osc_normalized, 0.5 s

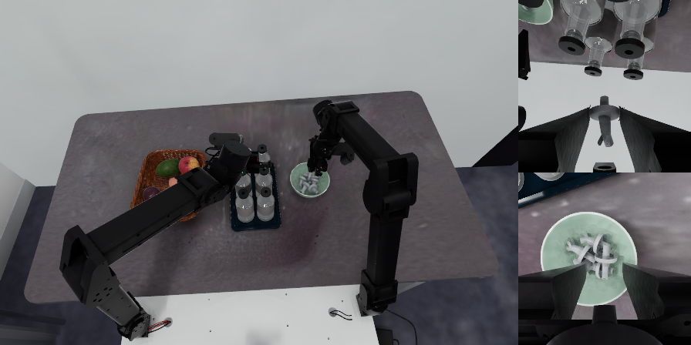R 411 -216 99, 0 21 -98, 95 -30 -6, 38. L 383 -10 229, 77 -31 -56, 25 95 -18, 33. Camera -93 -15 920, 51 -3 -86, -9 -100 -1

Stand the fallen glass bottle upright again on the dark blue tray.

[0.008, -0.012, -0.014, -0.011, 0.010, -0.018, 0.09, 0.199, 0.061, -0.064, 0.235, 0.220, -0.091, 1.00]
